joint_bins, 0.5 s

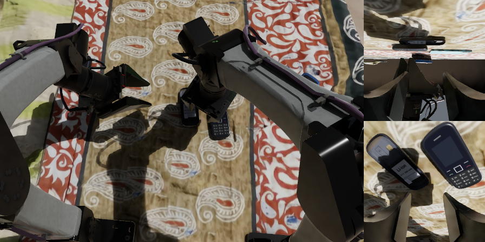R joints 33 110 83 -55 4 62, 304 -9 57, 15 1 -99, -48 -87 -9, 48. L joints 6 101 64 -51 36 -95, 327 136 85, 10 -58 -81, 98 18 0, 52. Camera 57 -2 646, 35 6 -94, 8 -100 -4

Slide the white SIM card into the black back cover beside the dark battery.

126 116 115 139 132 57 178 128 128 128 128 128 128 152
